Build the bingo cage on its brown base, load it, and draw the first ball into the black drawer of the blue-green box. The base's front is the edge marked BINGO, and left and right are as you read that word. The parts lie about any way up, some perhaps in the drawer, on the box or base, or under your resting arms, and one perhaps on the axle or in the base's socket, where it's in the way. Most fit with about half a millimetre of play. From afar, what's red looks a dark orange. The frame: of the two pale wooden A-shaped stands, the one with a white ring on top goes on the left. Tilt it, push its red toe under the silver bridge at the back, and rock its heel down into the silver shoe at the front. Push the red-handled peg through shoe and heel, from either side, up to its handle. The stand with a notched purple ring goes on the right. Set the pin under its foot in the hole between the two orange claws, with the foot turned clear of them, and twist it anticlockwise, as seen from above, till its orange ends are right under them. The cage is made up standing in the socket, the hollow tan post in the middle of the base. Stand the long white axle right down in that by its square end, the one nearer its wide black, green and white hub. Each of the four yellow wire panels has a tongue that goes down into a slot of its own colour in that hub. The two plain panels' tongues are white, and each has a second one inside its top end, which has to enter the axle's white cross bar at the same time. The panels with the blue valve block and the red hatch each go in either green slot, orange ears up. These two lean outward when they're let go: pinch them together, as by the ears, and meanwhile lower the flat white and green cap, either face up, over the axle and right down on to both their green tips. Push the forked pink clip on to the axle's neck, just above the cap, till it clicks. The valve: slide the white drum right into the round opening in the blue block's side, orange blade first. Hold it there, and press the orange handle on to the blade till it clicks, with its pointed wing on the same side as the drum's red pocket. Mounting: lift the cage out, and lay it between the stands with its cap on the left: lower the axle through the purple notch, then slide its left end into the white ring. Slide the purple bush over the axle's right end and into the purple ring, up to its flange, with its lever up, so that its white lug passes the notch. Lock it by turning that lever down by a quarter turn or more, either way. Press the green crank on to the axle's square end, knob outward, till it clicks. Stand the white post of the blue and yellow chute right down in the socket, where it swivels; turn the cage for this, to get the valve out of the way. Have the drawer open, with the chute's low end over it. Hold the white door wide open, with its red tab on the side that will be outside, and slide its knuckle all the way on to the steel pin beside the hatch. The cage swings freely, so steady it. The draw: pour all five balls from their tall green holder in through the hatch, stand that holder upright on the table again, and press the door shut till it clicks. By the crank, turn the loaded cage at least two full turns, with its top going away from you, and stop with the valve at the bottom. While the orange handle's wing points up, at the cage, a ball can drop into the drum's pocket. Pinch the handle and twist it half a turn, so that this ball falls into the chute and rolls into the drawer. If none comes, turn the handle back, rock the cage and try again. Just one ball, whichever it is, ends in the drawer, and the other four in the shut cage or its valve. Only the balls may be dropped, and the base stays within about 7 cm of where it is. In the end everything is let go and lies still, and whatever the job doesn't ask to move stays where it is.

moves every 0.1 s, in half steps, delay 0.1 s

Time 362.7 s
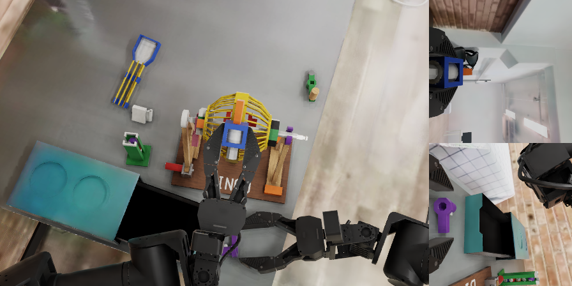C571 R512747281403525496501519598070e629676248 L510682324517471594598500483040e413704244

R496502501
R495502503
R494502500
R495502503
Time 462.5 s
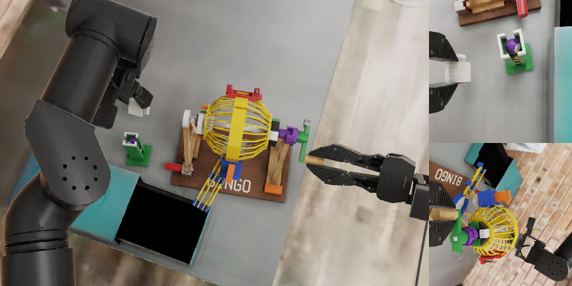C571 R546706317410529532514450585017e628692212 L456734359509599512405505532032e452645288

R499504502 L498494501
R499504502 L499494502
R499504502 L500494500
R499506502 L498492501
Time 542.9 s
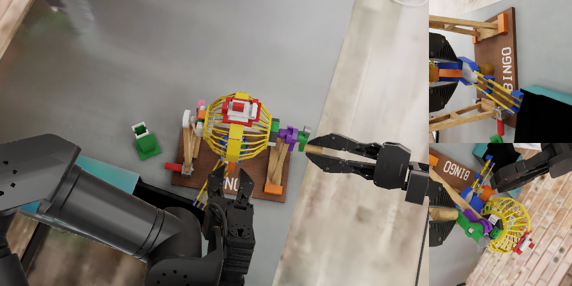C571 R547711324410529532514450585017e628692220 L509718312508568573402492518030e431638284

L498508508501502502500
L500508508e508490500
L500508506e510488501
L498504508499500502500
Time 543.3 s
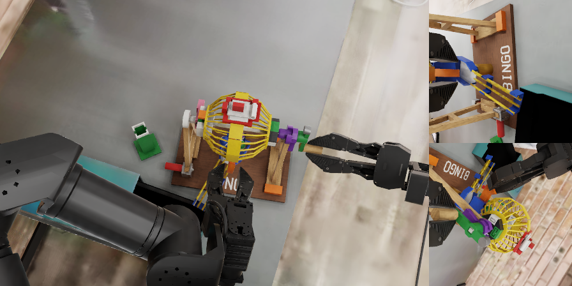C571 R547711324410529532514450585017e628692220 L509719314508568573402491519030e432637284

L498504506
L500504506
L500504506
L498506506
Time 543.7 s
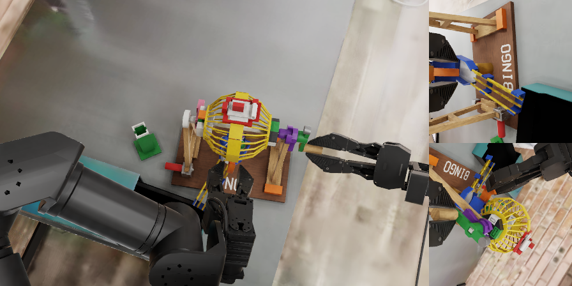C571 R547711324410529532514450585017e628692220 L509720315508568573402491519030e432636284

L501506504
L501506504
L500506506
L500506506
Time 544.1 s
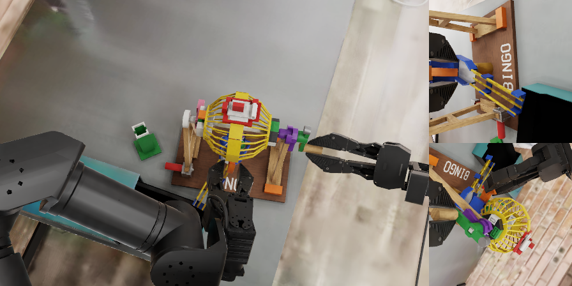C571 R547711324410529532514450585017e628692220 L509721316508568573402491519030e432637284

L500506506
L501506504
L499504502
hold
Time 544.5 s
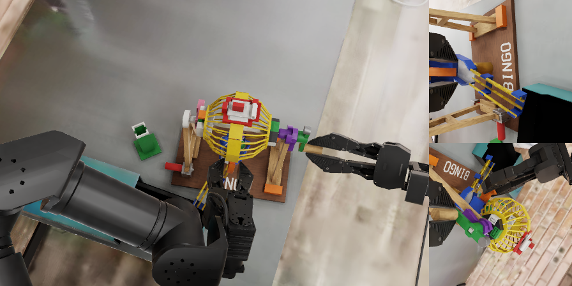C571 R547711324410529532514450585017e628692220 L509722317507568573402491519030e433637284

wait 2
L500502500500500500495
L500500500500500500495
L500500500500500500495
L500500500500500500495
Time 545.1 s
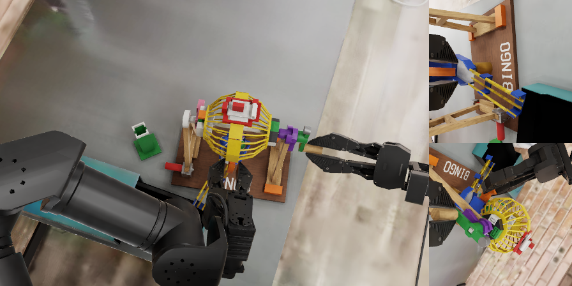C571 R547711324410529532514450585017e628692220 L509722317508568573402491519026e433637284

L500500500500500500495
L500500500500500500495
L500500500500500500495
L500500500500500500495
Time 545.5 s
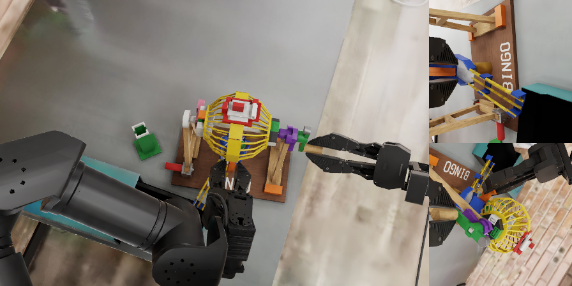C571 R547711324410529532514450585017e628692220 L509722317508568573402491519020e433637284

L500500500500500500495
L500500500500500500495
L500500500500500500495
hold
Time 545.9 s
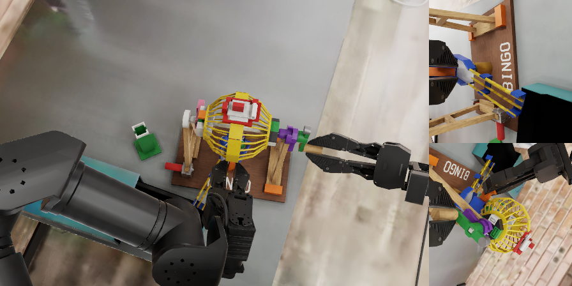C571 R547711324410529532514450585017e628692220 L509722317508568573402491519015e433637284

hold
hold
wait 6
L502498501500500485500
L502498501498498468500
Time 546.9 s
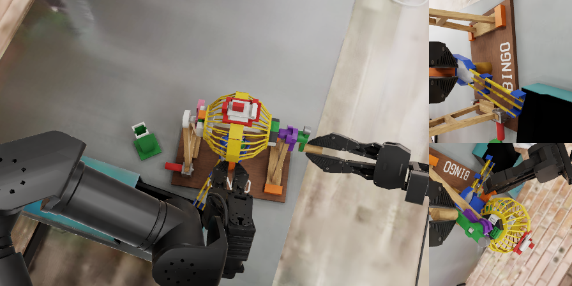C571 R547711324410529532514450585017e628692220 L509722317509568573402493519012e431638284

L501502496498496462500
L502502494498496460500
L500502494496498462500
L500502494496498462500
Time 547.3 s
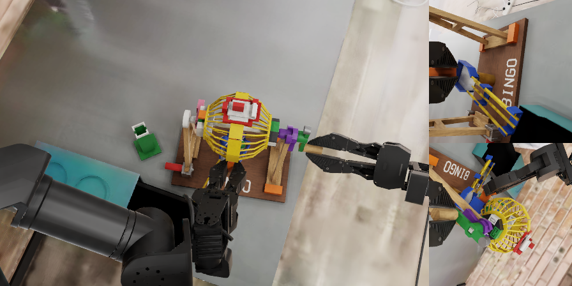C571 R547711324410529532514450585017e628692220 L510722317526564573403520517012e419645279

L501500496498496462500
L501502496498494462500
L501502496498494462500
L501502496496494462500
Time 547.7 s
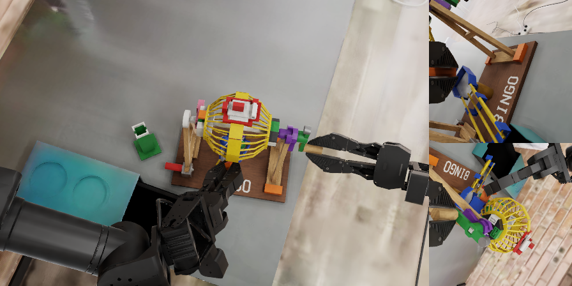C571 R547711324410529532514450585017e628692220 L510722317540555573412546514012e408653273

L501502496497494460500
L501500496498494460500
L501500496498494462500
L501500498495492464500
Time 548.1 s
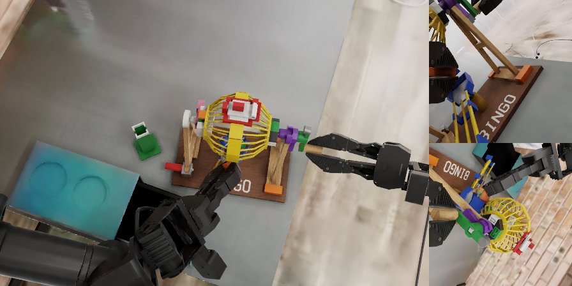C571 R547711324410529532514450585017e628692220 L511721317552542574429569510012e401662265

L500500500495492464500
L500498500496492462500
L501498498496492462500
L501498498496492462500
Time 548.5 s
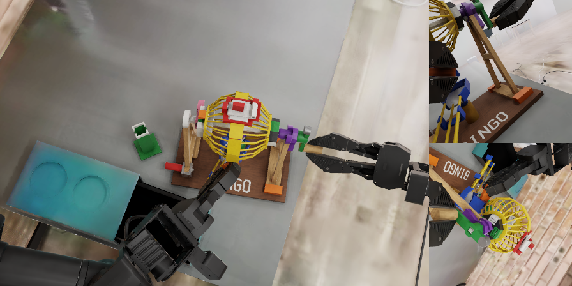C571 R547711324410529532514450585017e628692220 L511721317558529576450587504012e398670259

L500498500495490464500
L498498499495490464500
L498498501494492461500
L499498502494492463500
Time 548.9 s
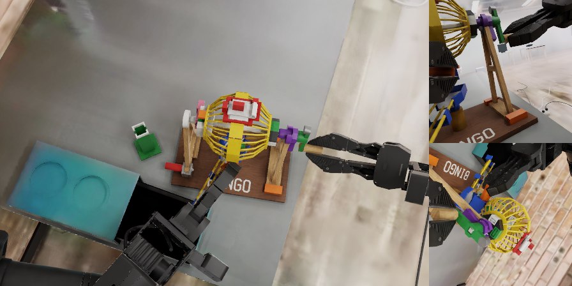C571 R547711324410529532514450585017e628692220 L511721317559515579476597499012e398678254

L499498502493490465500
L498498501494488463500
L499496502494488463500
L499498502491488464500
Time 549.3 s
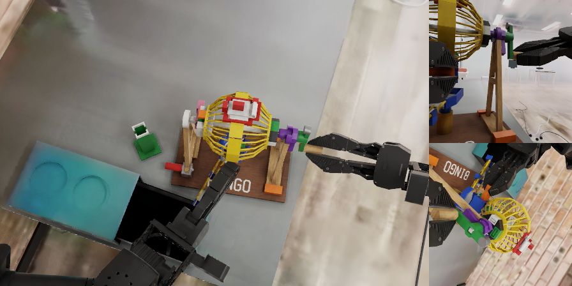C571 R547711324410529532514450585017e628692220 L511720317556503583504600493012e398685248

L497498503491488464500
L497498503493488465500
L497498503491488464500
L497498503489488464500
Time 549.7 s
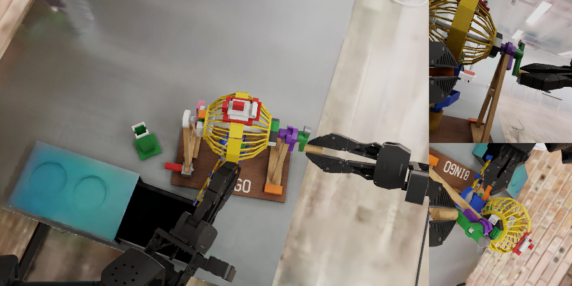C571 R547711324410529532514450585017e628692220 L511720317548495587530595489012e400691244

L497498503489488466500
L497500503489488466500
L497500503489488464500
L497500503489488466500
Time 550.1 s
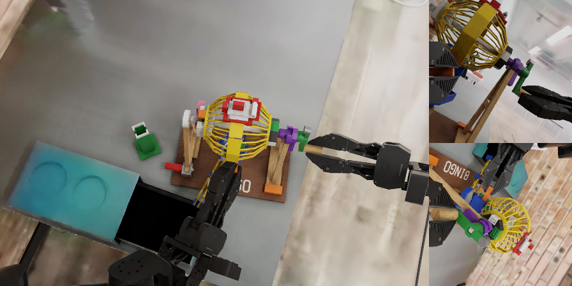C571 R547711324410529532514450585017e628692220 L511719317539491592555582485012e403697240

L497500503487490465500
L497500503487492465500
L495502505485492465500
L495502503485492465500
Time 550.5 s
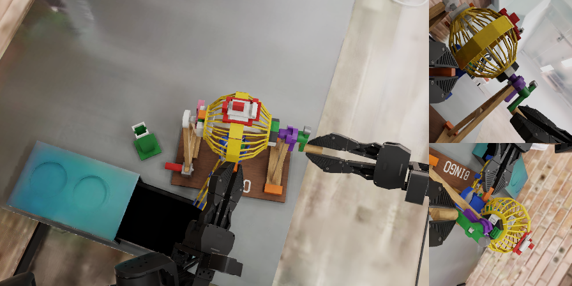C571 R547711324410529532514450585017e628692220 L510719317531491595575563482012e407702236

L496502501484492467500
L496502501484492467500
L497502503485492465500
L497502503485494465500
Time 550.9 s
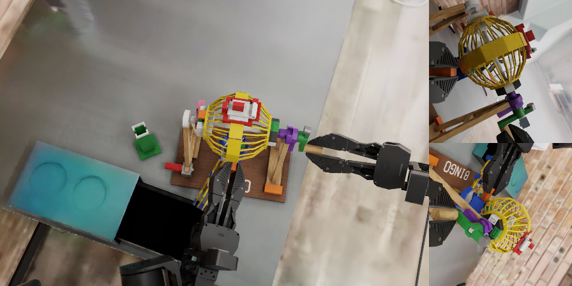C571 R547711324410529532514450585017e628692220 L510719317524495597590539480012e409706233

L498504501484494467500
L496504501484494467500
L498502501482496466500
L498504501482496466500
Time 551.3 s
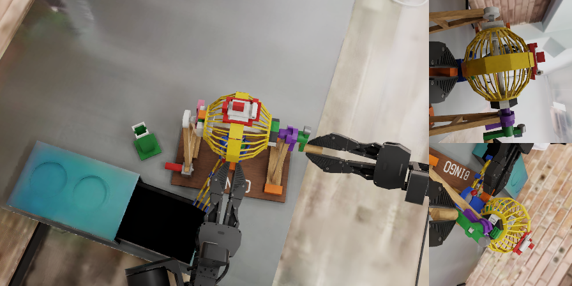C571 R547711324410529532514450585017e628692220 L510719318519501598597513481012e412709230

L498500501491498479500
hold
hold
hold
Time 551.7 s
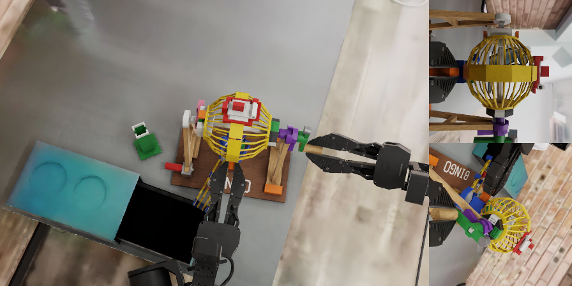C571 R547711324410529532514450585017e628692220 L510719318519505598598500481012e414710228

hold
hold
hold
hold
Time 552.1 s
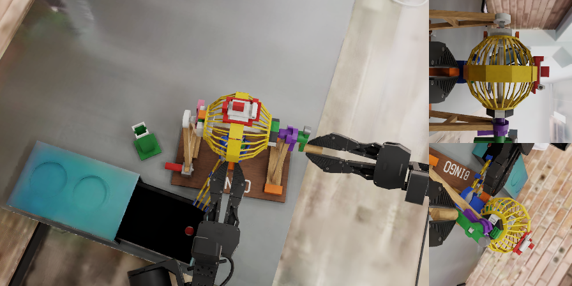C571 R547711324410529532514450585017e628692220 L509719318519505598598499481012e414710228

hold
R500500500500500500528 L500500500500500500516
R500500500500500500528 L500500500500500500516
R500500500500500500522 L500500500500500500512
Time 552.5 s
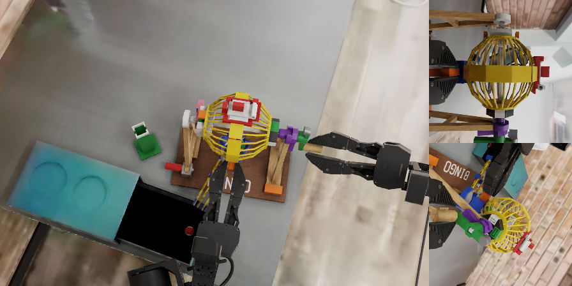C571 R547711324410529532514450585029e628692220 L509719318519505598598499481019e413710228

R500500500500500500508 L500500500500500500505
R502498499 L498500491
R507498498 L498500485
R516494494 L496498476
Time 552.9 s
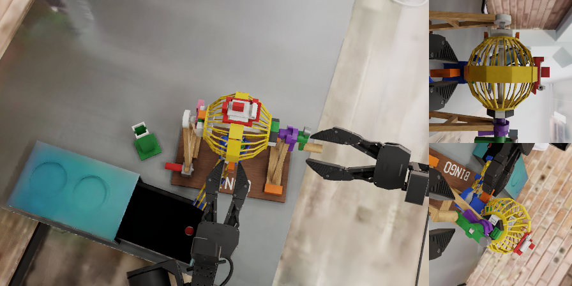C571 R547711323410530532514450586043e628692220 L509720317519505598598500481027e413710228

R522490494 L497498472
R516494496 L499500481
R516494496 L500500484
R518492495 L497498482
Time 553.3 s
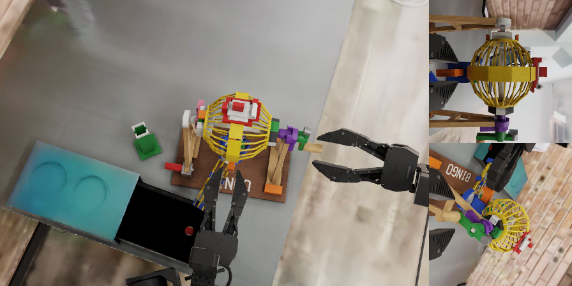C571 R550710322410530531513450586043e630690218 L508719313519505598598500481027e412709226

R518492497 L499498481
R516496496 L498498483
R516496496 L498500483
R515494498 L498500485
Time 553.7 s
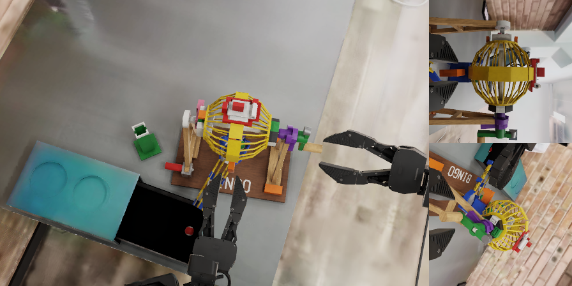C571 R553709321410529531513450586043e631689217 L508719310519505598598500481027e411709225

R513494499 L499498487
R513496499 L500498492
R511496497 L501500496
R511496499
